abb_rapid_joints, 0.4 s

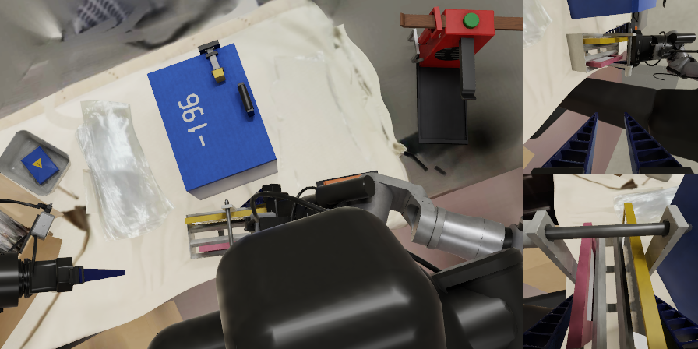R joints -7 -42 48 -118 -50 41 -127, 201 16 31, 14 76 -63, 98 -18 0, 88. L joints 0 65 -10 -84 126 92 114, 189 254 152, -16 -89 -43, -8 -43 90, 36. Camera 125 9 1110, 16 -5 -99, -30 -95 0
T_ROB_R: MoveAbsJ [-6.9,-42.2,48.1,-118.3,-49.9,40.9,-127.5], vmax, fine, tool0;
T_ROB_R: g_MoveTo 88.1;
T_ROB_L: MoveAbsJ [0.0,64.8,-9.6,-84.3,126.4,91.7,114.0], vmax, fine, tool0;
T_ROB_L: g_MoveTo 35.8;

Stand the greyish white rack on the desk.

T_ROB_R: MoveAbsJ [-7.1,-41.8,48.3,-117.7,-50.2,40.2,-128.0], vmax, fine, tool0;
T_ROB_R: g_MoveTo 47.1;
T_ROB_L: g_MoveTo 36.2;
